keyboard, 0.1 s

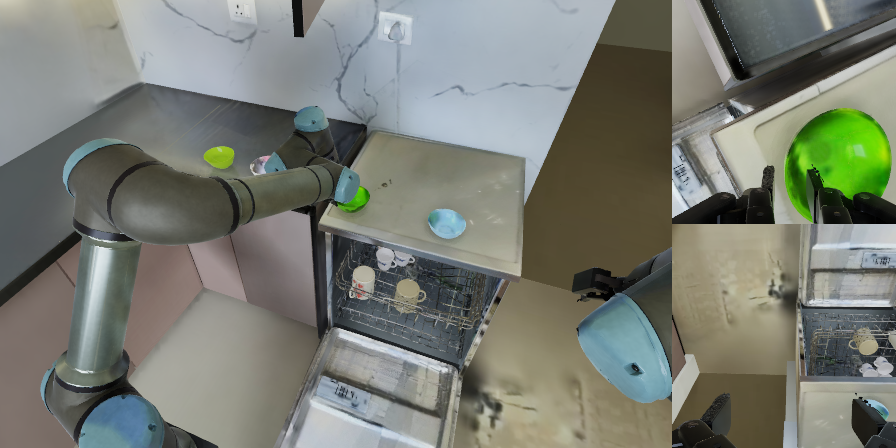R 410 474 331, 21 87 45, -93 3 37, 88. L 4 748 900, 22 95 22, 68 -31 67, 27. Camera 199, 0 69 73, 100 0 0

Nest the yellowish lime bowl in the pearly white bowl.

L> r3 x1
